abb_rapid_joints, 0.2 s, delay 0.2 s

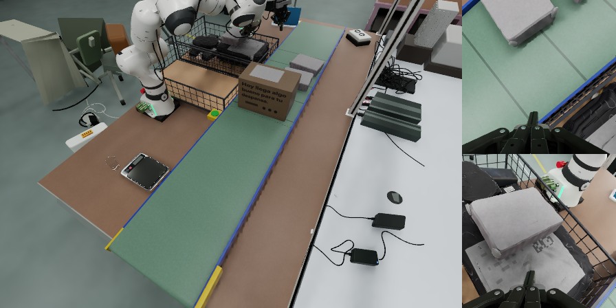R joints -13 38 77 -118 3 143 -97, 247 94 279, -39 58 -71, 54 77 33, 0. L joints -3 -21 -39 -147 -10 145 7, 396 248 280, 24 -8 -97, -61 -79 -9, 0. Camera 879 -1129 872, -32 51 -80, 85 52 -1
T_ROB_R: MoveAbsJ [-13.2,37.5,76.6,-117.7,3.2,142.9,-97.4], vmax, fine, tool0;
T_ROB_R: g_MoveTo 0.0;
T_ROB_L: MoveAbsJ [-2.5,-21.0,-38.8,-147.3,-10.4,145.4,7.2], vmax, fine, tool0;
T_ROB_L: g_MoveTo 0.4;

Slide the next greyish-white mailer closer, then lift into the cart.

T_ROB_R: MoveAbsJ [-1.4,29.9,63.0,-113.2,2.9,149.0,-77.5], vmax, fine, tool0;
T_ROB_L: MoveAbsJ [-0.1,-2.5,-33.6,-134.4,-6.2,152.4,30.0], vmax, fine, tool0;
T_ROB_L: g_MoveTo 0.0;
